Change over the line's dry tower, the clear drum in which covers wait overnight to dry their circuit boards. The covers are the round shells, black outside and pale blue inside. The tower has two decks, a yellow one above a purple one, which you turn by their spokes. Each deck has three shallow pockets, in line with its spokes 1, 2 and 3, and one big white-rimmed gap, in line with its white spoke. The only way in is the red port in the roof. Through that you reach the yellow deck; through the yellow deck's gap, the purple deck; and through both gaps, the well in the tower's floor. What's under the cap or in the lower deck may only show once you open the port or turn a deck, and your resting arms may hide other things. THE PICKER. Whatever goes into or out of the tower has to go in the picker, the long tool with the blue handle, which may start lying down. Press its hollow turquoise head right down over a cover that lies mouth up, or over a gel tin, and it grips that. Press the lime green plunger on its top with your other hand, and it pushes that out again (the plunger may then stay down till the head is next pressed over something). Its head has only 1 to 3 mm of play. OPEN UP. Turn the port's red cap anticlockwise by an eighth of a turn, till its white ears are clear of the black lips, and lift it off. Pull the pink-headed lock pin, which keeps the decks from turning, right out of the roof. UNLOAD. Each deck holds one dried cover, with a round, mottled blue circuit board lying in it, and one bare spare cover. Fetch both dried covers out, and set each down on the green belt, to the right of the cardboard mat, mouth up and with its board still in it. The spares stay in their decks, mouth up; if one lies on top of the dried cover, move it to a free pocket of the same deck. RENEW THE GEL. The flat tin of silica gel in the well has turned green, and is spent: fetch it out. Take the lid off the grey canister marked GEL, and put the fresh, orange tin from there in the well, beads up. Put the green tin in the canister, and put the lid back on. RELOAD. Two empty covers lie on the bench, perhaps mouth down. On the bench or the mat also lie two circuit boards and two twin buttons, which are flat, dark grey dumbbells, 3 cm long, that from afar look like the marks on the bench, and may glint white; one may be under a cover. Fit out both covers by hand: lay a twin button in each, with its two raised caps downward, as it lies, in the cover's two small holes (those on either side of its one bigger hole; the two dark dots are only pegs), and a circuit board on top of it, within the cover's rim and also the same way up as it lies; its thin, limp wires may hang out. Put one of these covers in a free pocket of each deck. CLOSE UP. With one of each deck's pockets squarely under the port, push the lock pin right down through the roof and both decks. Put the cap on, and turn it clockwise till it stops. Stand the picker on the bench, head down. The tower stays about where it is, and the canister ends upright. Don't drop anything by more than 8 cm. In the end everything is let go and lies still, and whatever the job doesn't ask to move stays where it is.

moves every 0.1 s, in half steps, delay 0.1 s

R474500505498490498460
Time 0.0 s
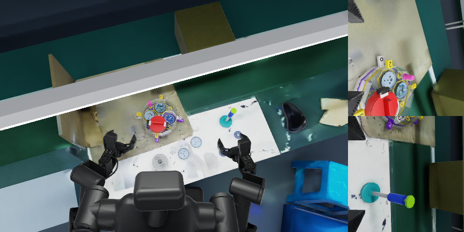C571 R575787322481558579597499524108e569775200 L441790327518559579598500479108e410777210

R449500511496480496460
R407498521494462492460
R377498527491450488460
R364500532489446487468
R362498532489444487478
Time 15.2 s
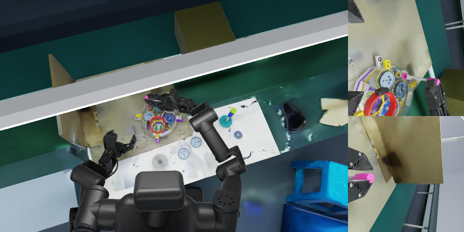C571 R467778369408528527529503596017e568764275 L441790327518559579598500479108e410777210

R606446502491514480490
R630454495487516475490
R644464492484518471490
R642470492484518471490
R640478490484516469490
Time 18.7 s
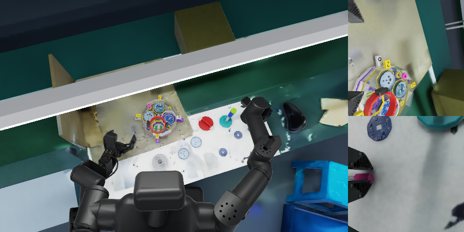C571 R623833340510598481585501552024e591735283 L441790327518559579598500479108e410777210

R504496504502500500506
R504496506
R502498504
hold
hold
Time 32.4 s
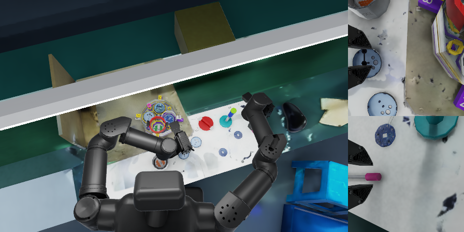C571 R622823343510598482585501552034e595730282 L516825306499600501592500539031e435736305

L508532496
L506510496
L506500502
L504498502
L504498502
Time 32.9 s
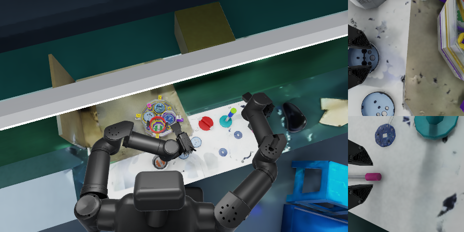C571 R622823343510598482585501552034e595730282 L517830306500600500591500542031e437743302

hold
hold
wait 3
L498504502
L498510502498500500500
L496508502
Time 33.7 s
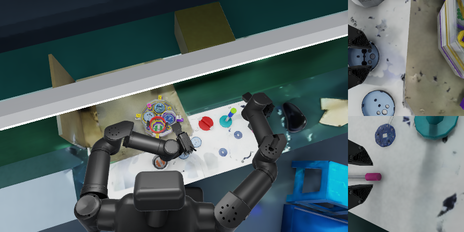C571 R622823343510598482585501552034e595730282 L518830307500600500591500542031e437743302

L496504498
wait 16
L498500500
L498498500
hold
hold
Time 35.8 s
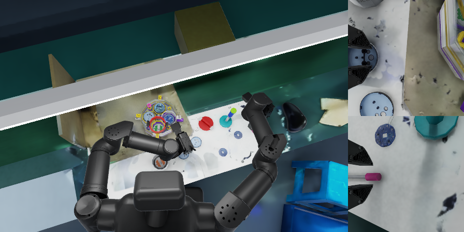C571 R622823343510598482585501552034e595730282 L517831307500600500591500542031e437743301

hold
hold
hold
hold
L502500500
L502502500
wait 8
L500500500500498500510
L500500500500498500510
L500500500500500500508
hold
hold
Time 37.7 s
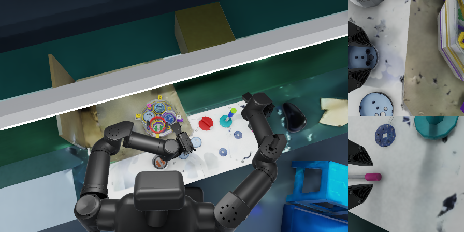C571 R622823343510598482585501552034e595730282 L517831307500600500591500542040e437743301

hold
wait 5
R481492483502494502530 L500482500
R460482468504490504530 L500466500
R433468444506482508522 L500460502
R410460427509474510508 L498464504
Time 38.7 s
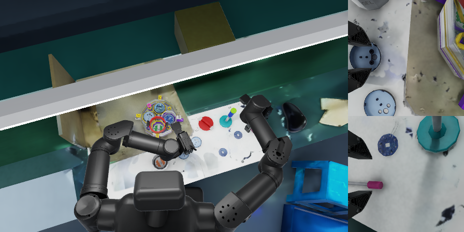C571 R616820338510598485583501556059e601728276 L518827306500600500591500542040e437742302

R397468418509470510500 L498480502
R391482414509470510500 L498494500
R391506410509470510500
R393522410509470510500
R403546413507472510500
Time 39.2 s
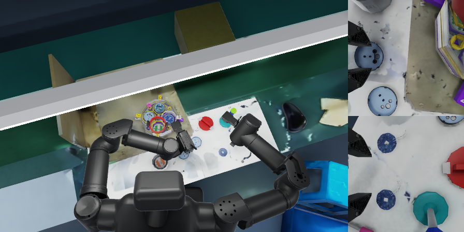C571 R590816319504600496566500576063e614726258 L518823307500600500591500542040e437740303

R414562421504476508500
R447566445500486506500
R474562473498494504500
R498536492
R500514492
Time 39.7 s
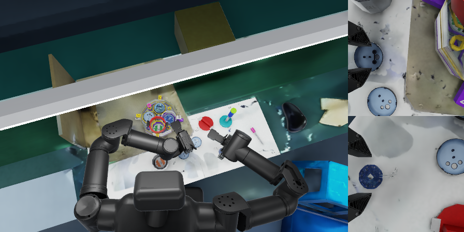C571 R576829307500600500554500584063e614733251 L517824307500600500591500542040e436740303

hold
hold
R502514496
R502526494
R500530492
R500528494
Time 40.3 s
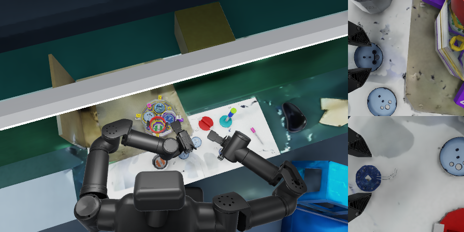C571 R576833306500600500554500584063e614734250 L517824307500600500591500542040e436740303

R500516498
R500508496
R498502498500500500480
R500502498500500500480
R498500500500500500485
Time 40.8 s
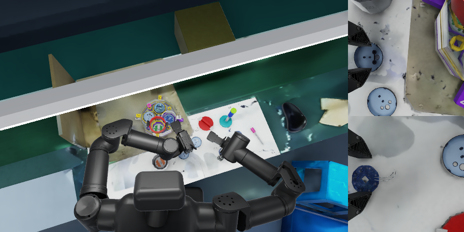C571 R576835306500600499554500584060e613736250 L517824307500600500591500542040e436740303

R498502496498500500495
R498502496
R498502496
R498502496
R498502496500500502506
hold
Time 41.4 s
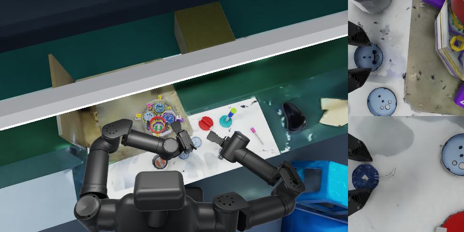C571 R576835307500600500555500584049e613736250 L517824307500600500591500542040e436740303

hold
hold
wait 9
R498480496 L476492501
R496456496 L454484503
R462440508515508513500 L416472509
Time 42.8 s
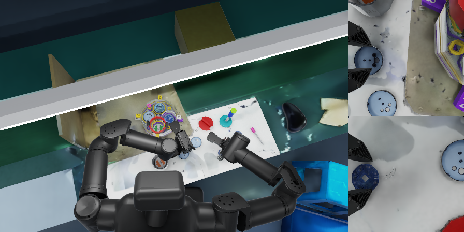C571 R575835305499600498554502584049e614735250 L516823306500600499591500542040e435740303

R425436514527516527500 L392464508
R404444503532522534500 L377460513
R400450499532524536500 L376458509
R397464494524522527500 L374462509
R395476490513518515500 L372468509
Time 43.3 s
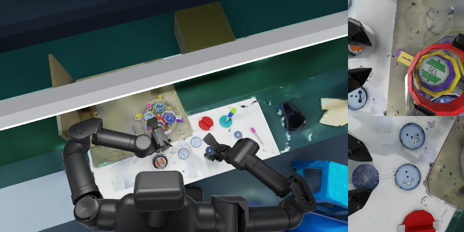C571 R552819306475594524568499574049e616733240 L485814308500600499591501543040e405731299

R394492494498512504500 L374482509
R410504501489506491500e419614587 L378492509e398454429
R415508515483502485500e415572625 L408500507e429464444
R425514514479500479500 L436504508
R427530514472500471500 L472502504
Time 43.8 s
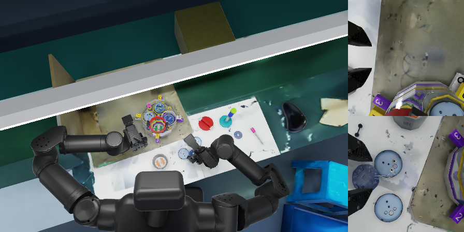C571 R530820302482597517574502567049e602752253 L457811309500600499590501543040e380722285

R426542510468498466500e390482652 L490500505
R457544512481498477500e427476600 L502500504
R489540519495498488500
R505522512
R500506504
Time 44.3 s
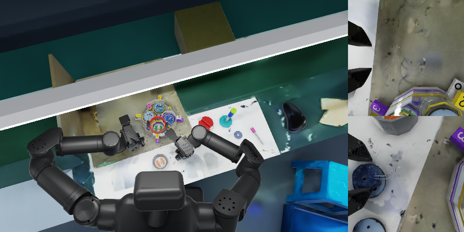C571 R518830303499600499574502567049e584753277 L455812309500600499590501543040e378721283

R502500506
R502498506
R502498506
R502498506
R500498504
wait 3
R500506504
R502512504
R502508500
R500504496e503488510
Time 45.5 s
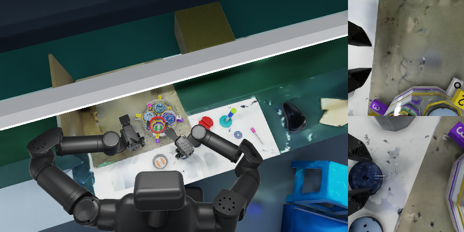C571 R518832304499600500574501567049e584753277 L455812310500600500591500542040e378721283

R500502496500498498514e503486510
R502500498500498498511
R500500498500500500508
hold
hold
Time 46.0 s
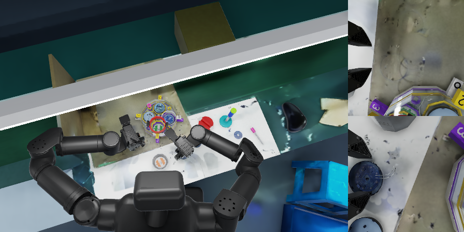C571 R518832304500600500574501567059e584751278 L455812310500600500591500542040e378721283

R502502498
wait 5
R500474496
R500450494
R495446454502518500487
R491456410502536498487e554478469
R489490372498538500490e552494455
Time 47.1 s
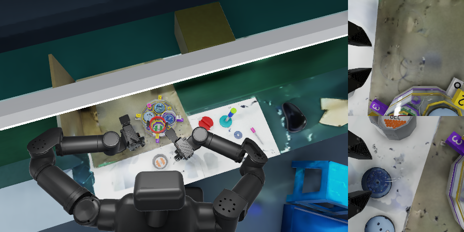C571 R517823298500600500581500559053e588749276 L455812310500600500591500542040e378721283

R493510374498536500500
R495534414496522500500
R497548454496508500500
R499532488e500498504
R500512492e501490512
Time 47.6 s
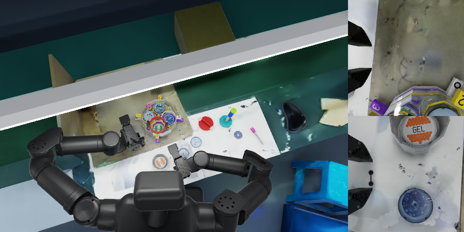C571 R515829278500600500592501540046e595752267 L455812310500600500591500542040e378721283

R500498506
R500498504
hold
hold
R500510502
R498522502500498500500
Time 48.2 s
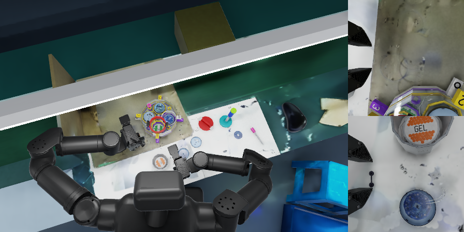C571 R515830278500600499592500540046e595751268 L455812310500600500591500542040e378721283

R500528500
R500528496e495492514
R500516496e497490514
R502504504
R500500504502500500483
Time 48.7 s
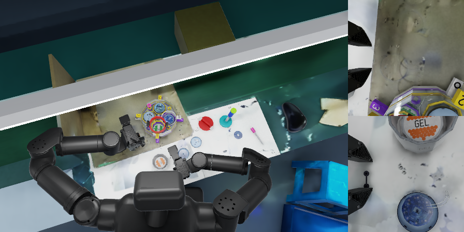C571 R515835278500600499591501541046e594750270 L455812310500600500591500542040e378721283

R500500502500500500483
R500500500500500500487
R500502498500500500495
R500502498
hold
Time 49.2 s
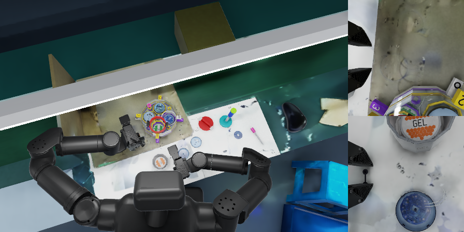C571 R515834278500600500591500541031e595749270 L455812310500600500591500542040e378721283

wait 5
R500478500
R502454502
R521454551502526500500
R543468594502550500500
R561480619502562500500e534450500
R563486623502564500500e526456503
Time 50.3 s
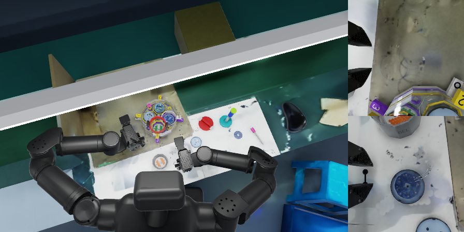C571 R519827285500600498597501525031e598746269 L455812310500600500591500542040e378721283

R565488627504564496500
R563488625502566498500
R556494613502560500500
R554502605502554500500
R531520562502532500500
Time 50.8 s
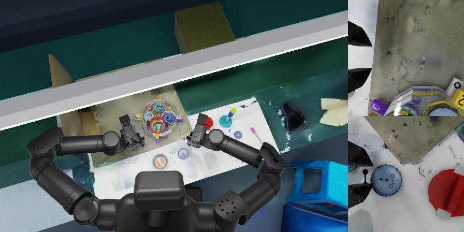C571 R535825317499600499593500464031e601739270 L455812310500600500591500542040e378721283

R512534531502514500500
R500526504e492500508
R502512496e496496506
hold
R500496502
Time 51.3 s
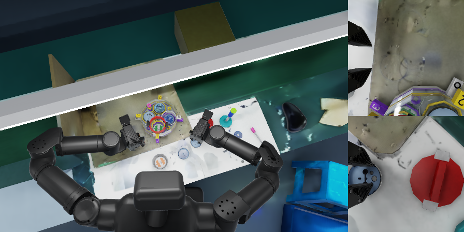C571 R538830323499600500589501454031e600740272 L455812310500600500591500542040e378721283

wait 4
R502504504
R504510504500500498500
R504508502
R498504498
hold
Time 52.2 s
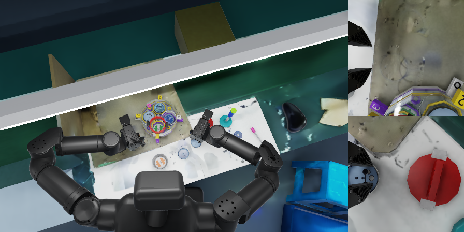C571 R539831324500600500589500454031e599740272 L455812310500600500591500542040e378721283

hold
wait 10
R500500498500500500510
R500500498500500500510
R500500500500500500508
hold
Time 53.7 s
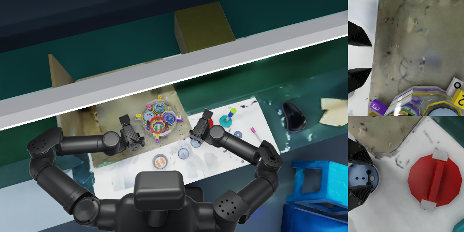C571 R539831324500600500589500454039e599740272 L455812310500600500591500542040e378721283

hold
hold
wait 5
R498498496500500500460
R496498494500500500460
R496498496500500500470
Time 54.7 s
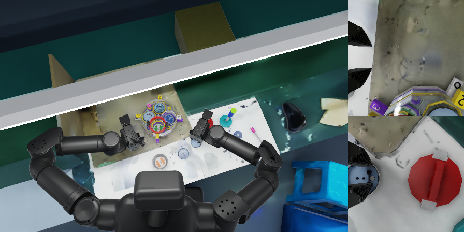C571 R538831323500600500589500454021e599740272 L455812310500600500591500542040e378721283

R500500498500500500489
hold
Re500486508
R500508498e500488508
R502512502
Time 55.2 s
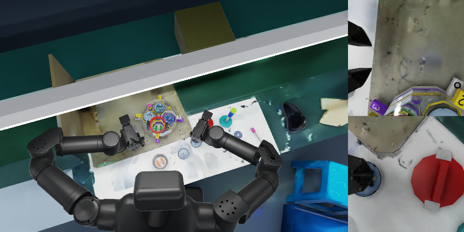C571 R538831322500600499589500454000e599739272 L455812310500600500591500542040e378721283

R500514502
R498512500
R498508498
R498504498
R498504498
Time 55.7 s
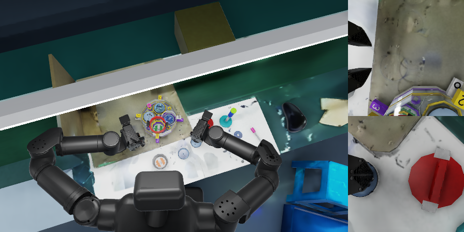C571 R538833323500600500589500454000e599739273 L455812310500600500591500542040e378721283

R498504498
R498504498
R498504498
R498504498
R498504498
R498504498
R498504498
R498504498
R498504498
R498504498
R498504498
R498504498
R498490498
R498478498
R498480500500500500540
R500488506500502502540
R500496502500500502534
R502498504500500500516
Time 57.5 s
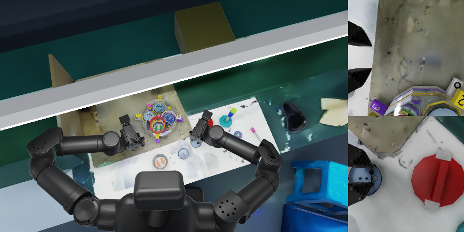C571 R538831322500600499589500454031e600738273 L455812310500600500591500542040e378721283

R500498504500500500505
R500496504
R498498500
hold
hold
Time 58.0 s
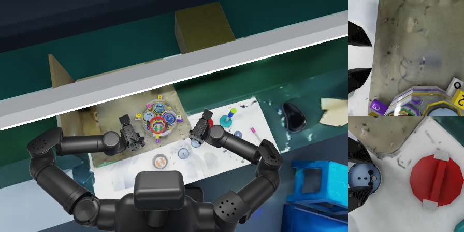C571 R538830323500600499589500454040e600737273 L455812310500600500591500542040e378721283

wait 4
R502476502
R506454502
R553456515502490500524
R597470521502482500524
R632484525502482498518
R634490525502480498506
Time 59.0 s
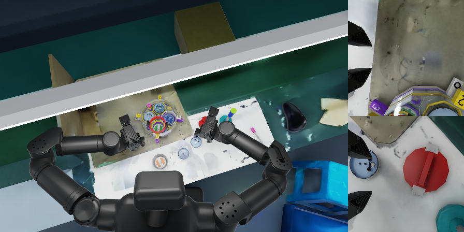C571 R550823324499600499593501464060e605731270 L455812310500600500591500542040e378721283

R638494524502478498500
R638494524500480498500
R638494524500480498500
R636494525502480498500
R625508523502482498500e493504512
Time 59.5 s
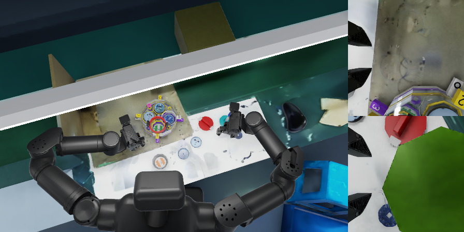C571 R583822330499600499599501485064e609725267 L455812310500600500591500542040e378721283

R613522522500484498500e485510519
R559540509498492500500
R520546501
R500532498
R502514494
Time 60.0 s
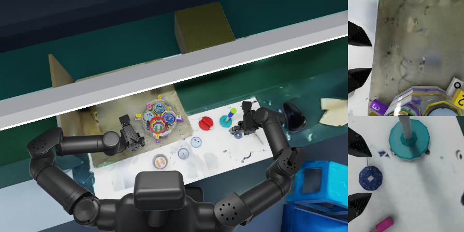C571 R601829333500600500600500495064e607726270 L455812310500600500591500542040e378721283

hold
hold
R500514498
R498526498
R498530496
R500528496
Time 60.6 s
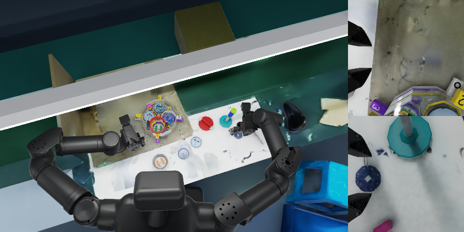C571 R601833333500600500600500495064e606728270 L455812310500600500591500542040e378721283

R500516498
R500506498
R500502500500498502480
R500502498500498502480
R502500498500500500485
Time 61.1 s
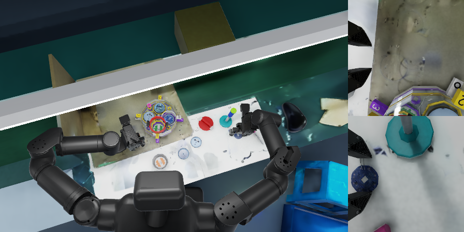C571 R601835333500600500600500495055e605729271 L455812310500600500591500542040e378721283

R498502498500500500494
R498502496500500500495
R498502496498500500495
R500502496498500500495
R500502496498500500505
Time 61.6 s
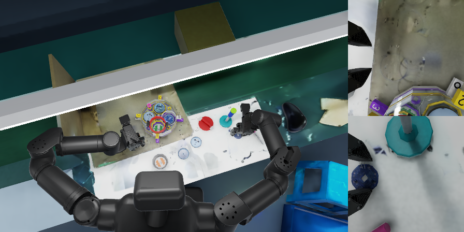C571 R601835333500600500600500495049e605729271 L455812310500600500591500542040e378721283

hold
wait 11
R500480496
R498458496
R474432501
R444416501
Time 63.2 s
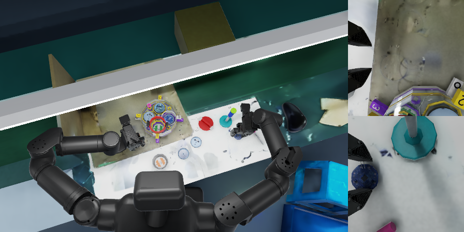C571 R599830331500600498600500495049e606728270 L455812310500600500591500542040e378721283

R411436493
R397462490
R385486478
R382498474
R380502475
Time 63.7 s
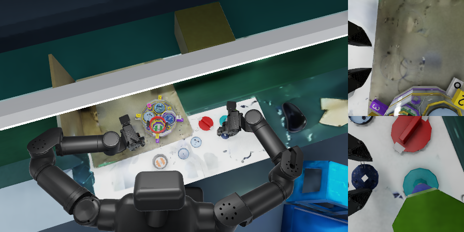C571 R575819329500600500600500494049e608727267 L455812310500600500591500542040e378721283

R377500477
R377504477e473540520
R377510477e465546524
R395530480
R419546484
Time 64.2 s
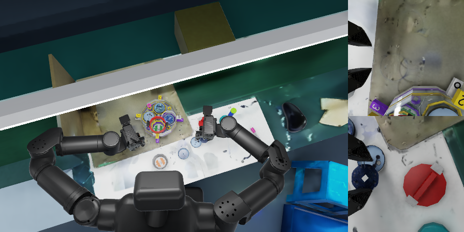C571 R548821324500600499600500494049e603734271 L455812310500600500591500542040e378721283

R459550488
R482546493
R500526500
R500508500
hold
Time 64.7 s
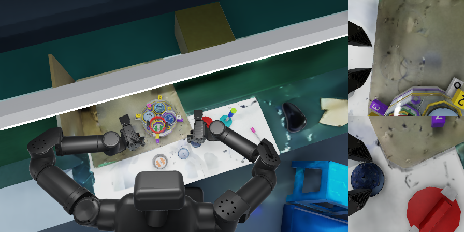C571 R537831321499600499600501495049e597740274 L455812310500600500591500542040e378721283

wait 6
R502504500
R504510500
R502510500
R502506496
R500502496500498500514
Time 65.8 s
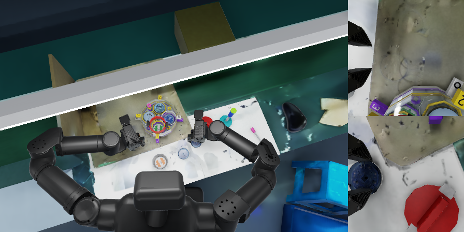C571 R537832322500600500600500495049e597741274 L455812310500600500591500542040e378721283

R500502496500500500511
R500502494500500500508
R500502496
hold
hold
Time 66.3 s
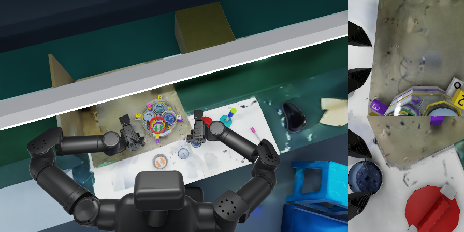C571 R537832322500600500600500495059e597741274 L455812310500600500591500542040e379722284

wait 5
R500482498 L518494505514510501493
R500462498 L539490512526520505493
R500452504 L569484508538536508495
R501454510 L587480515551544511500
R500472508 L593486511551546511500e596492577
R498488506 L587494513549546511500e608486572
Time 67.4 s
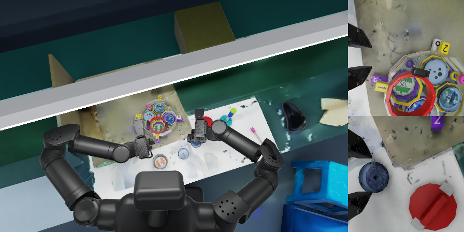C571 R538825321500600499600500495059e599738274 L467808315497595530598496521035e387723291

R498496502e501482510 L553516525535532510500
R498496502e501478512 L530542530520518507500
R502494506 L510548534510506503500
R500496504 L501546524e525502511
L497526514e514492507
